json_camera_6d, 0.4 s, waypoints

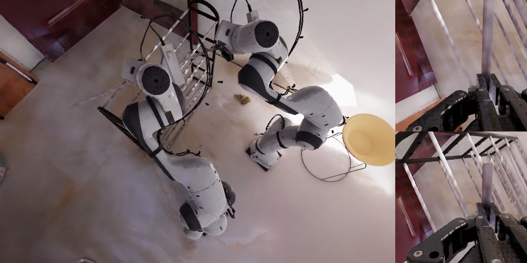R 91 -365 857, -28 -29 91, 34 86 38, 12. L -202 -223 801, -29 -29 91, 34 86 38, 11. Camera 1456, 0 -33 -95
{"right": {"position": [0.091, -0.365, 0.857], "rotation": [0.896, -0.419, 0.144, 0.341, 0.860, 0.379], "gripper": 0.012}, "left": {"position": [-0.202, -0.223, 0.801], "rotation": [0.894, -0.421, 0.150, 0.342, 0.860, 0.379], "gripper": 0.011}}

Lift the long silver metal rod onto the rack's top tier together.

{"right": {"position": [0.090, -0.398, 0.894], "rotation": [0.945, -0.309, 0.107, 0.251, 0.895, 0.368], "gripper": 0.000}, "left": {"position": [-0.217, -0.296, 0.851], "rotation": [0.944, -0.311, 0.110, 0.252, 0.895, 0.368], "gripper": 0.000}}
